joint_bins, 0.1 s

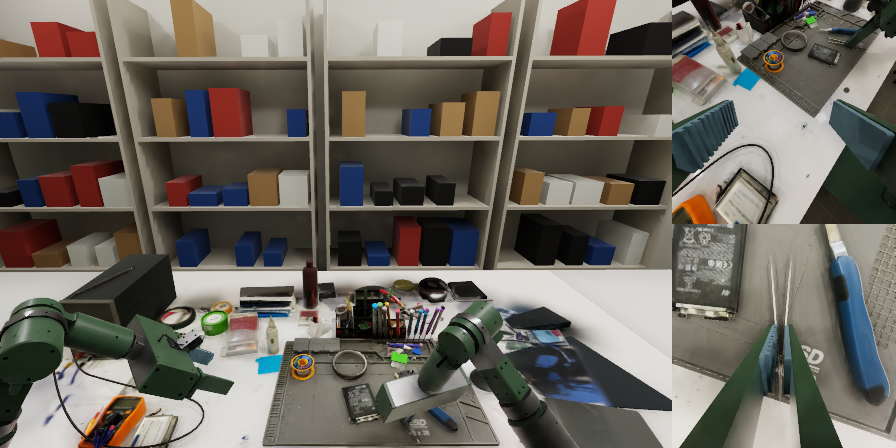R joints 146 -84 -122 -91 31 112 22, 614 -143 18, 37 12 -92, 31 -95 0, 7. L joints -124 -76 115 -130 -43 103 -6, 594 220 152, 45 -53 -72, -76 -65 0, 86. Torso joints 560. Base. Camera 123 -2 594, 95 0 -32, -1 -100 0

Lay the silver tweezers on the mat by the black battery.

129 128 128 128 128 129 128 0 128 128 128 128 128 128 128 254 128 128 128 128
